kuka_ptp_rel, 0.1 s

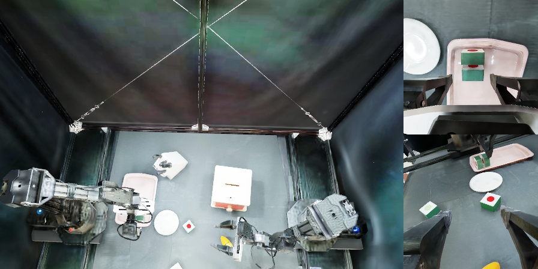R joints 24 11 60 36 -64 1, -63 -68 105, 13 97 -22, 97 -17 -19, 59. L joints 6 -10 50 1 49 94, 36 233 52, 0 -1 -100, -2 100 -1, 59. Camera -216 -2 1261, 44 -1 -90, 2 -100 2

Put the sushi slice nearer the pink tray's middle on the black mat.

L: PTP_REL {A1 -0.02, A2 0.51, A3 0.24, A4 0.00, A5 -0.75, A6 0.00}
